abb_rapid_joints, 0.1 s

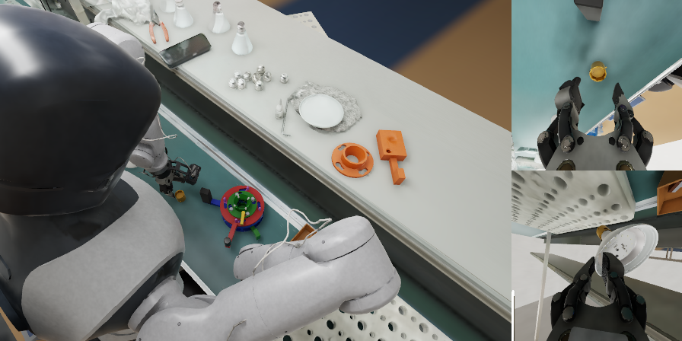R joints 37 -65 -78 -137 -56 -18 79, 316 -356 190, 52 -55 -65, 63 76 -14, 12. L joints 147 80 -91 -124 -23 11 10, 243 239 82, 7 -12 -99, -84 -54 0, 53. Camera 64 -334 1065, 38 35 -85, 68 -74 0
T_ROB_R: MoveAbsJ [37.0,-65.2,-78.5,-136.6,-55.9,-17.7,78.9], vmax, fine, tool0;
T_ROB_R: g_MoveTo 12.0;
T_ROB_L: MoveAbsJ [147.4,80.4,-90.6,-124.0,-23.5,10.8,10.0], vmax, fine, tool0;
T_ROB_L: g_MoveTo 53.2;

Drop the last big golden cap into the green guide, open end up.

T_ROB_R: MoveAbsJ [28.4,-68.8,-88.4,-130.9,-62.4,-13.7,82.6], vmax, fine, tool0;
T_ROB_R: g_MoveTo 0.0;
T_ROB_L: g_MoveTo 54.1;
